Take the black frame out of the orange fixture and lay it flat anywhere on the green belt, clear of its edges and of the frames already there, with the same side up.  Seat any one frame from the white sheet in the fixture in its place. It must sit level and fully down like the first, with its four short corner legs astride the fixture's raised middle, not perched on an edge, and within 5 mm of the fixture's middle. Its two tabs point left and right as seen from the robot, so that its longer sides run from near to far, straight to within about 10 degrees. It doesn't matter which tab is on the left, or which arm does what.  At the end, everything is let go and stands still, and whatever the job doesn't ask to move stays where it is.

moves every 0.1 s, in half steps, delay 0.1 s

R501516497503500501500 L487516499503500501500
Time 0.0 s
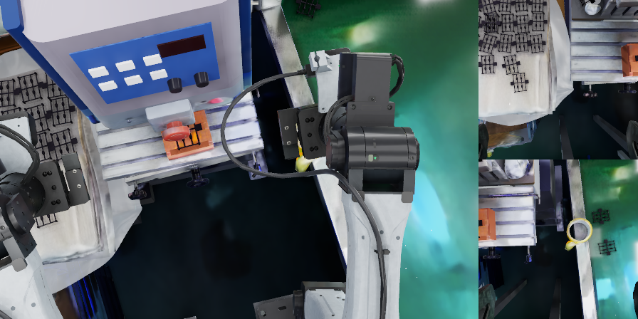C575 R531691317488588546598502521099 L430691294491589545597498523098

R501530494 L475532494
R500548488510498501495 L461552491508498502495
R498548489518498503495 L451556490515500505495
R497534495521498503500 L460540500518502505500
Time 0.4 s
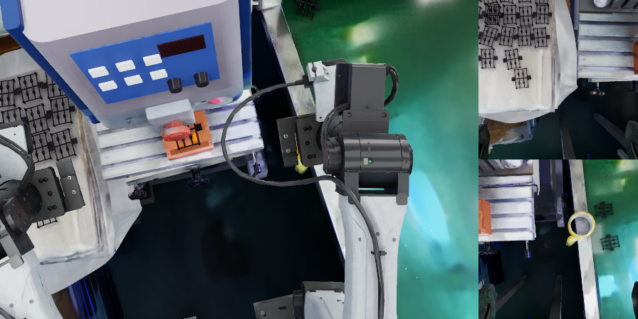C575 R531701313489589544598502521095 L425701291491590543596497527094

R489530502527496505493 L458536505521506508494
R481534507529496505493 L457540511525506510494
R476544503528496506500 L454552505525504510500
R466540502532496506493 L454554505526504512493
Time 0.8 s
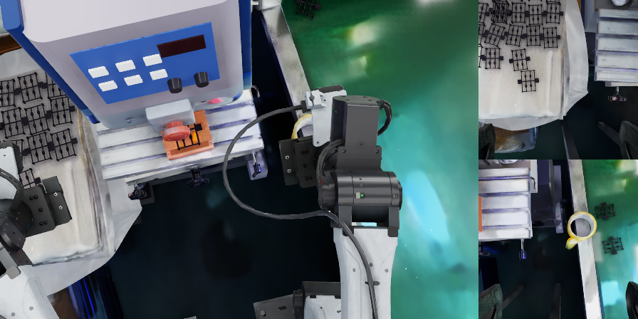C575 R530710310488585551598501521088 L419711288488587548596497529088

R458534508536496508493 L453548511529504512493
R458532508536498508500 L453548511530504514500
R454526513536502508492 L455550512530506514492
R449520516536504508492 L455550512531506516492
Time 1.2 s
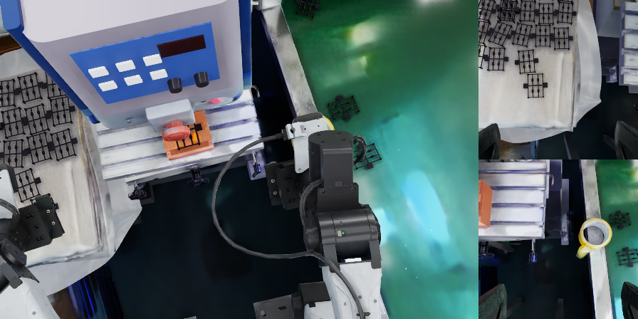C575 R524718308483579559596501526080 L413722287486583554595497531080

R447516517536504508495 L456548513531504516500
R446510520534508509492 L459548514532504517493
R446504522535512511493 L462548515533504519493
R442500525534512512500 L462548515532504517500
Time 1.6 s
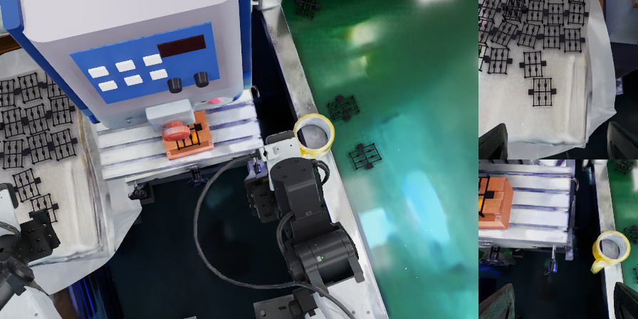C575 R512726306478571567595499532068 L408737285482576562595496532067

R444498528534514512494 L463550516532504517495
R442492532532516513494 L464552518532504517495
R441490535529514512500 L468554518531504519500
R440492536524514511500 L470552519529504520500
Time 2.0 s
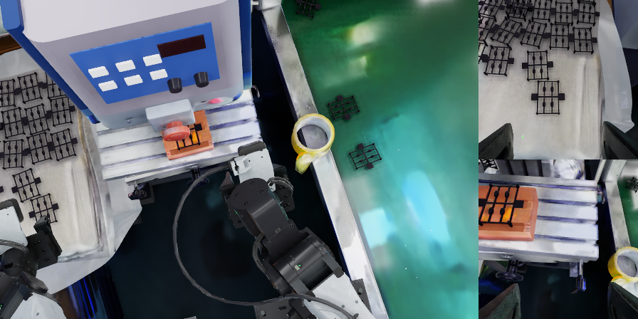C575 R501729307476563574594497533063 L405752284479570569594494534063

R439490538521514511500 L469550522529502520500
R438488537519514512500 L469546522527502521500
R439484538517512513500 L469544522524502520500
R444476538517512515500 L468532525524502520500
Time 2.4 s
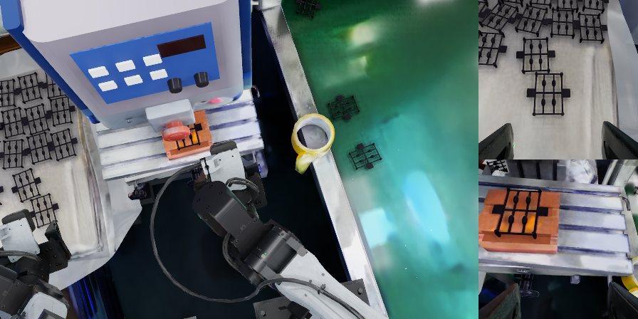C575 R491735310479562576595494531063 L404766284478565573594494534063

R449468539515510516500 L471520525523500521500
R453462534515510516500 L474512523522500519500
R466462529514508515500 L478496518518500517500
R470466524512506511500 L481494519516502514500
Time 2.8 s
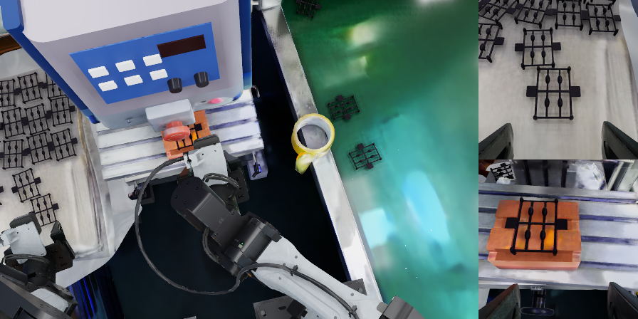C575 R485735314479560578596495529063 L402774286475560576594496534063

R474470523509506511500 L487494517514502510500
R473472522509504511500 L494506513510502505500
R475474520509504511500 L498508511507502503500
R476476518508504509500 L498506511507502503500
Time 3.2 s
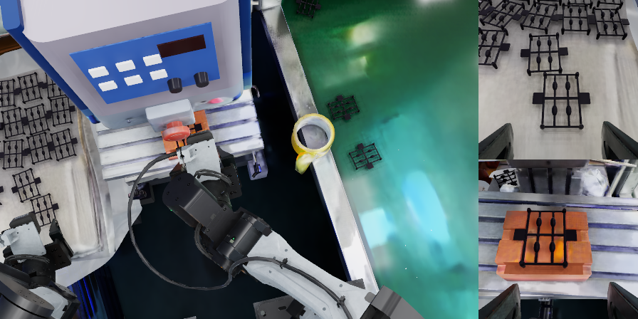C575 R483735315479559578596496528063 L400776287473558577594498535063

R474474519508504509500 L498506511507502503500
R474474519508504509500 L498510511506502501500
R478474518510504508500 L498506511506504501500
R484474515510504508500 L496498512507504503500
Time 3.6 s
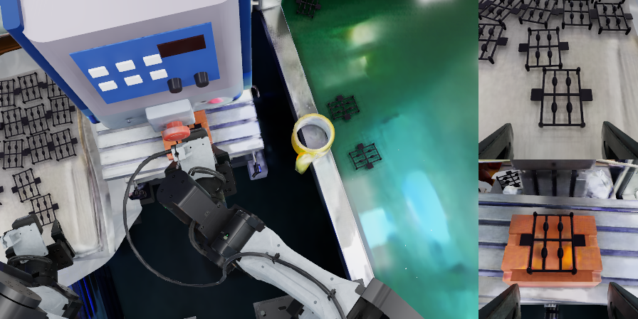C575 R481736317479559578596496528063 L400778287473557577594498535063

R487472513510504508500 L496494512507504503500
R489472512508504509500 L499494510506504501500
R489472509508504509500 L501496509
R489474509507504507500 L503496508
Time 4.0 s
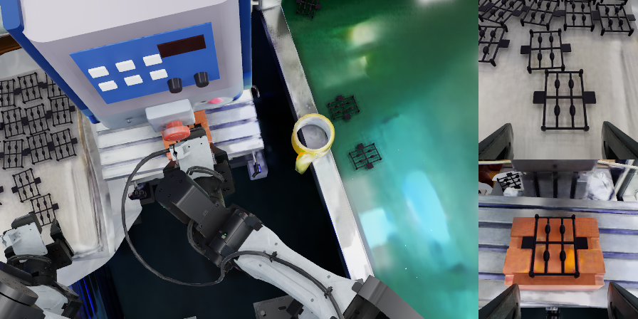C575 R480735317479558579596496528063 L399778288472556578594499535063

R491476508507504507500 L503498508
R495484508505502504500 L503498505
R499494503
hold
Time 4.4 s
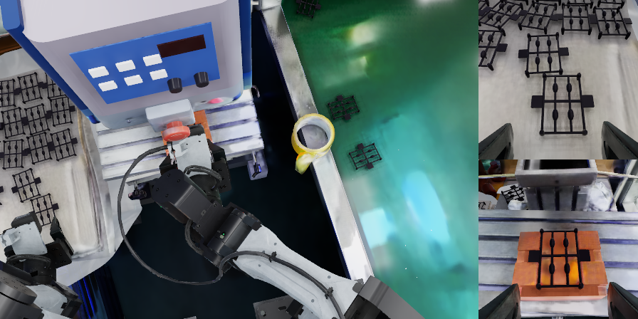C575 R479732318479555581596499527063 L399777289473555579594498533063

hold
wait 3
R499512503499500503500 L500512500499500503500
R497522507499500506500 L503524501
R496532509 L504534502499500506500
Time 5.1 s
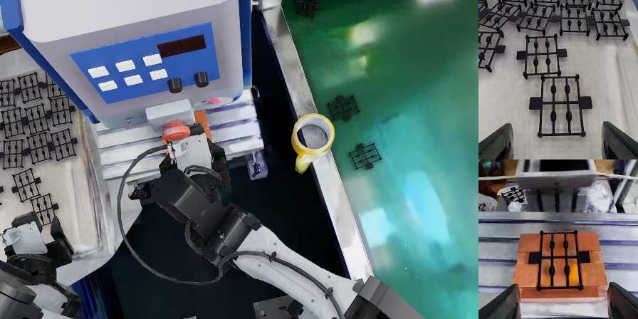C575 R479732319478554582596500526063 L400779289474555579594498533063

R496544509496498505500 L499532506499498506500
R499546510495498503500 L490520511501498509500
R499540513495498503500 L481514514502496511500
R497528507497496502495 L482506509501494509495
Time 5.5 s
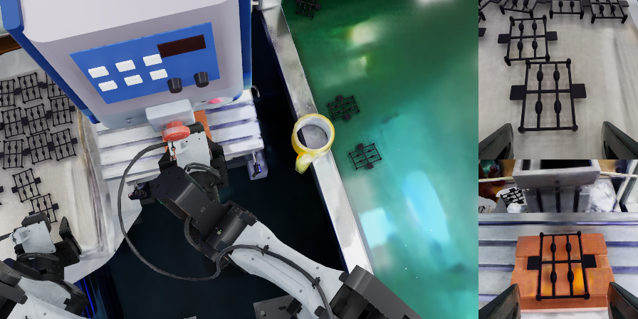C575 R478736321478553582597501525063 L401784291475555580595498531063

R498522501496496500495 L488504503499494506495
R500520496496496500494 L491500496498494504494
R503522493494496499500 L493502493497494502500
R503522493493496497500 L493502493
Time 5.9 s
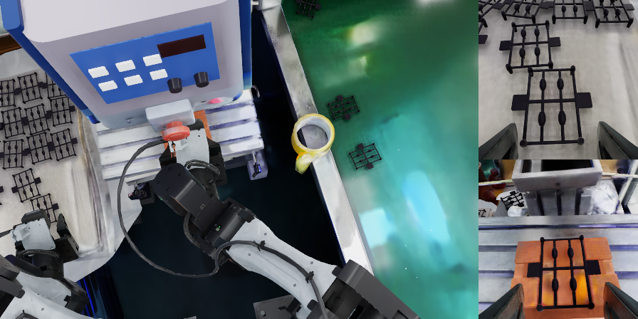C575 R477736322477552582597503525056 L400784292474554580595499532055

R505524492493496497500 L494502494
R505522492495496496500 L497502495
R503516493 L500502496
R501506497499498498495 L501500497500500500495
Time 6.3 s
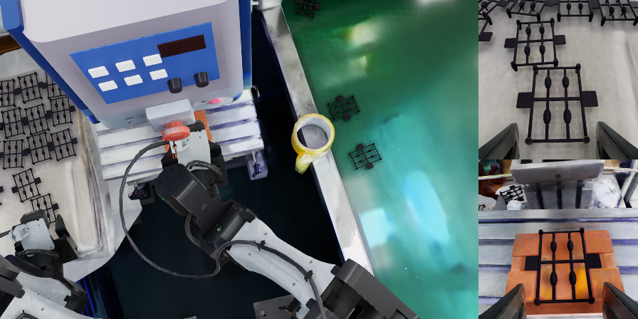C575 R478739321477555580596502526056 L400785291472555579594500534055

R498500501500498500495 L502500499500500500495
R500498500500500500492 L502500499500502500492
R501500502500500500492 L502500499500502500492
R500500500502500499492 L502500499500502500492
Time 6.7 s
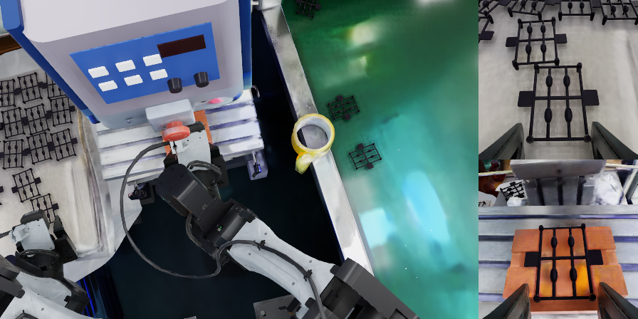C575 R478739321476555580596503527045 L400785291472555579594501534044

R500500500500500500492 L502500499500502500492
R500500500500500500492 L503500501500502500492
R502500499500500500492 L503500501500502500492
R502500499500500500495 L503500501500502500495
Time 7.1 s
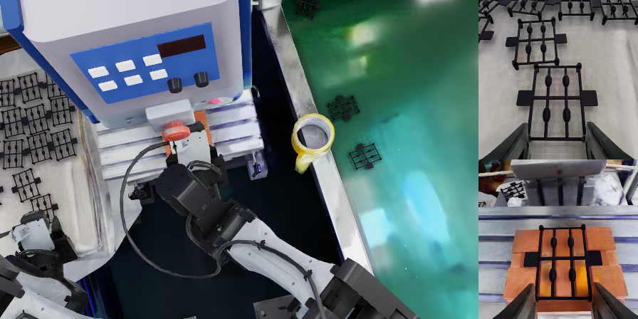C575 R478739321476555580596503527040 L400785291472555579594501534040

R502500499500500500495 L503500501500502500495
R500496500500500500506 L503494501500502500506
R501490502 L503488501
R501484502 L502478499
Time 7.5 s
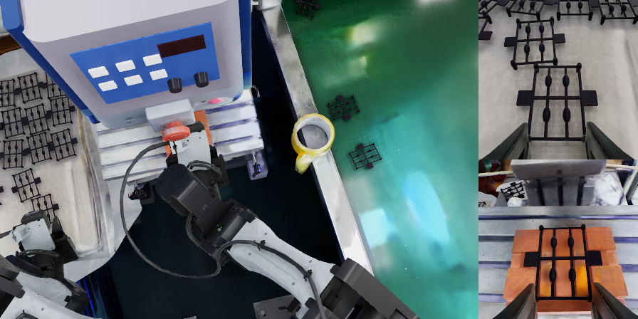C575 R478739321476555580596503527040 L400785291472555579594500533040

R501476502 L499470498
R501474502 L499472498
R498472501 L501478494
R497470502 L503486493
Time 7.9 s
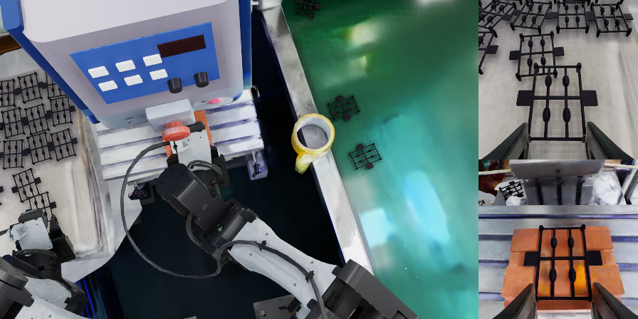C575 R478738321477556580596502527040 L400780291472554580595502532040

R495468503 L502486492
R495468503 L499486491
R495470503 L498490494
R495472503 L498496494
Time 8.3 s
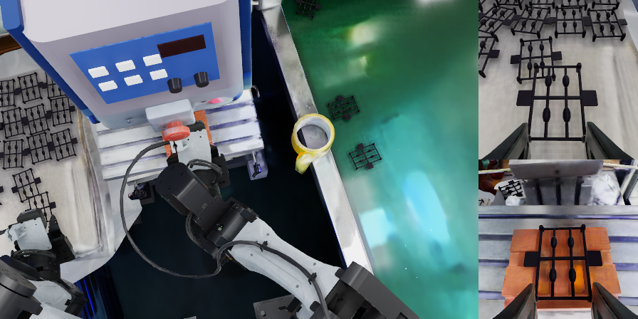C575 R478738321477556580596501527040 L401777291472554579595501532040

R495474503 L500500496
R493472504 L498500497
R493476504 L496498498
R497486502 L496496498
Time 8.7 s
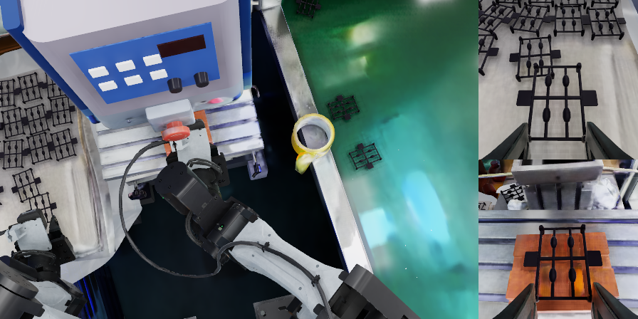C575 R478735321476555580596502527040 L401778290473555579595500532040

L496496498
L494496499
hold
hold
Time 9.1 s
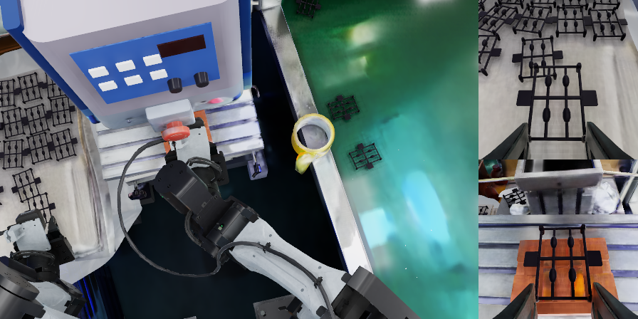C575 R478734321476555580596502527040 L401777290472555579595501533040

hold
hold
R518490491 L500482500
R537482484 L501466497
R564478478 L501448494
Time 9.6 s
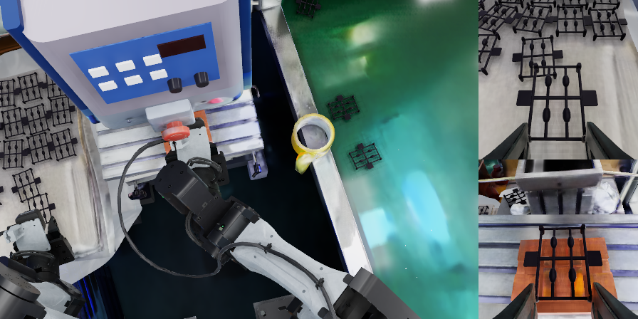C575 R479731321475553581596504527041 L400775290472554579595501533040

R584494475 L507448493
R586514474494500490500 L514462489496500493500
R585526477490498488500 L523468488494502487500
R583532478490498488500 L526468488493502485500
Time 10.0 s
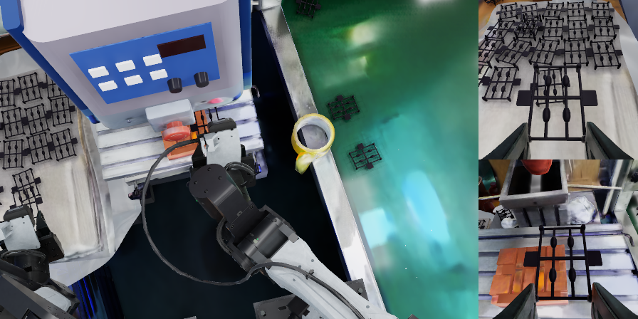C575 R492725319476550583597505524041 L399762290469550581594505533040

R589534479491498489500 L526462488491502486500
R561534480490496492500 L519476493493500488500
R557536485490496492500 L519474497493500488500
R561538488490498492500 L523470499493500488500
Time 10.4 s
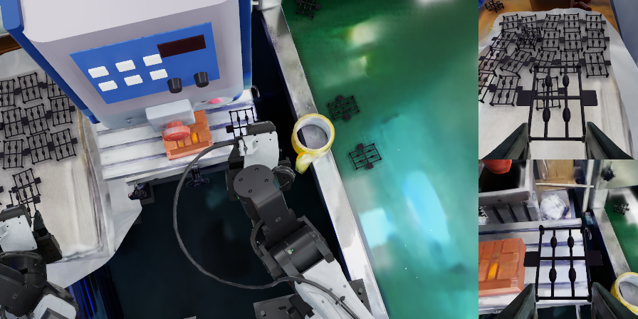C575 R505725318480550584598504521041 L401755289471551581595503532040

R577542487489502493500 L523452502494500490500
R556536488491500494500 L515458505496500493500
R550538490492500495500 L518466505494498490500
R551544491491500496500 L528472506491498486500
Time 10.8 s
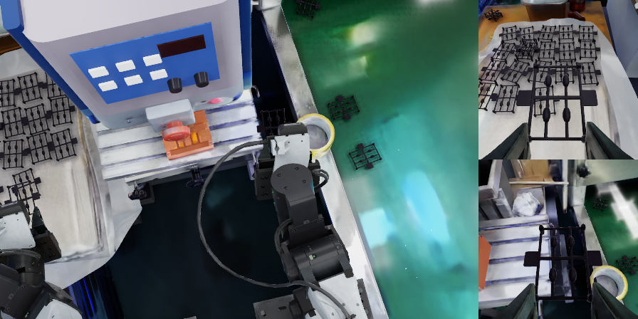C575 R518726318486551585599503515041 L404746290472551581595504531040

R572546495491506496500 L532458510494498490500
R552536496493502497500 L520460509496496493500
R545538496494500499500 L523464509496494493500
R547540499494502499500 L530470510494494490500
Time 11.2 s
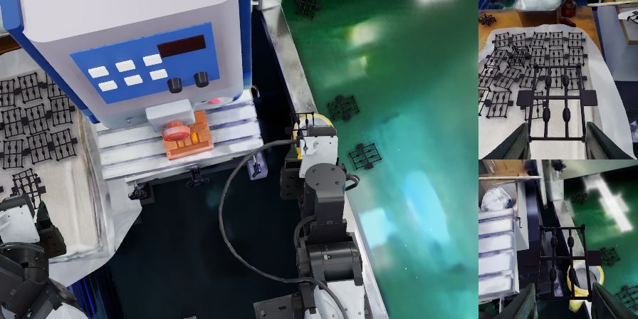C575 R530730318493553584600501507041 L409739291474552581596502529040

R568542502496508500500 L540460515495494492500
R548530505 L524464511497494495500
R543532508500502500500 L526470512495492496500
R545536512502502499500 L534476512494490494500
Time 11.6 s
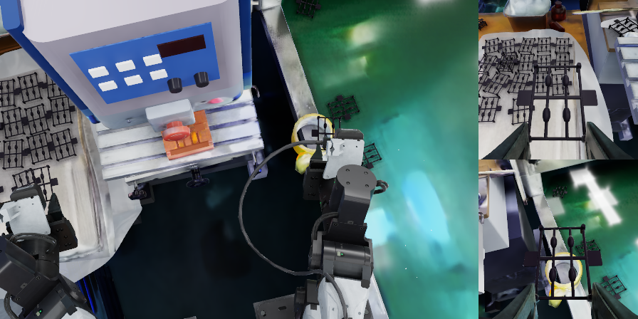C575 R541734318500555584600501499041 L416733293476553581596501527040

R562542513502508499500 L547468518495492496500
R549532510502506499500 L528468515499490498500
R545528514504506500500 L523472514499488498500
R550528516508508497500 L530480517496488498500
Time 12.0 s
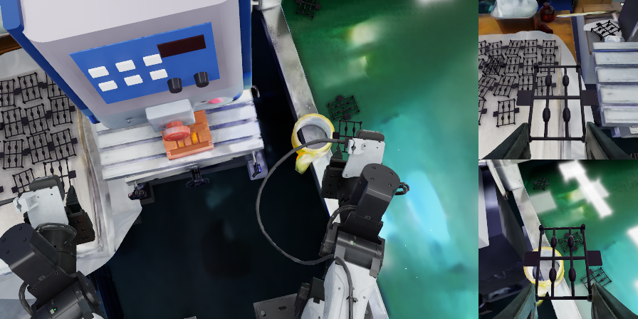C575 R552740319507557582600501491041 L424730296478554581597500526040

R566540518506512498500 L544476522499490498500
R550534511504508500500 L530474517500488500500
R547532515506508498500 L524476516503484501500
R551526520511508495500 L528478518500484500500
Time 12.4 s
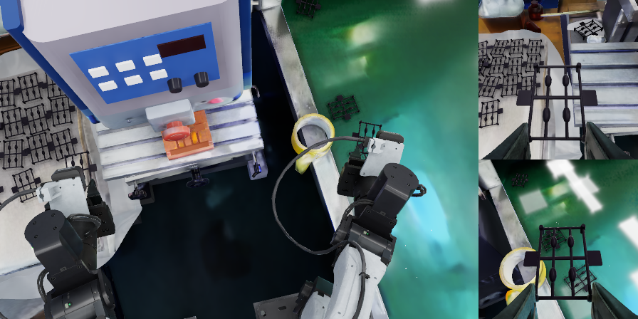C575 R562746320514558580598502482041 L433729299481556581597500524040

R562544520507512496500 L544478524503486501500
R548536512505510497500 L526476519503486501500
R547530515508510495500 L522480519503482501500
R554530518510512494500 L523484521503482501500
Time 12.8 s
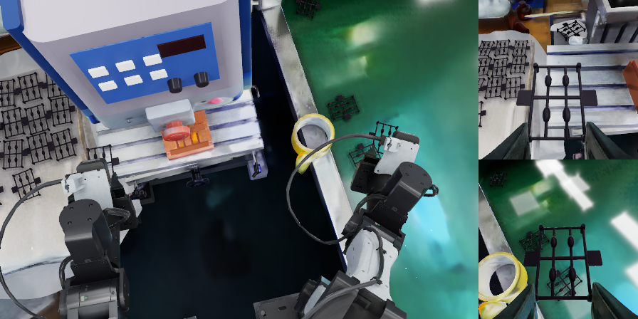C575 R571752322520558579597501475041 L442728301481557580597500523040

R566548518507516496500 L544484529504486502500
R549534514507512496500 L527484523506486501500
R553526521512512493500 L523482526508484502500
R562522527514512489500 L525480529510482501500
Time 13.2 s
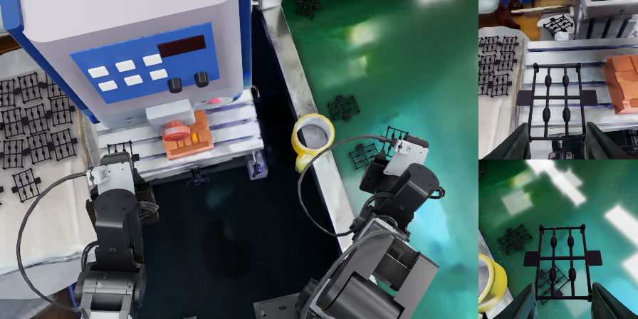C575 R578762323524559577595502469041 L450730304482559579597501522040

R571542526511516491500 L547480537510486501500
R554530518507514493500 L533476534512486500500
R549530518509512492500 L529476534514484500500
R552536519509514492500 L531478535514484500500
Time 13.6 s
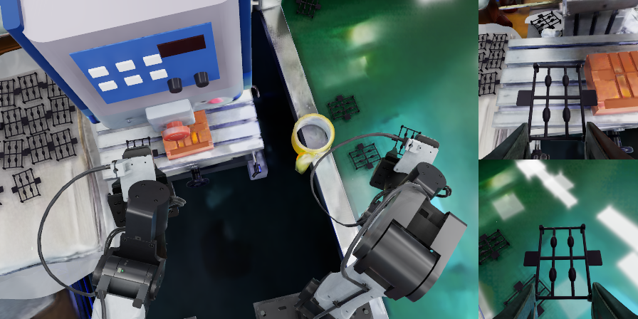C575 R586769326530558576593500463041 L458731306481560578598501522040

R557560516507516496500 L547484541512486500500
R542550507505514497500 L536480534513488499500
R538546507507510496500 L531480535513486499500
R534544509508508495500 L529482534515486498500
